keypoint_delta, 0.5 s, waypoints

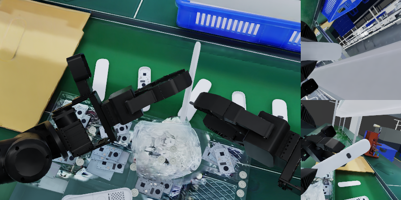R 87 482 278, -77 23 60, 34 94 8, 72. L 63 501 356, 91 -23 35, 6 -76 -65, 35. Camera 762, 0 85 52, 100 0 0

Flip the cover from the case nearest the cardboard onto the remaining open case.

R487489501488512484501516486 L498509486506522506492482509
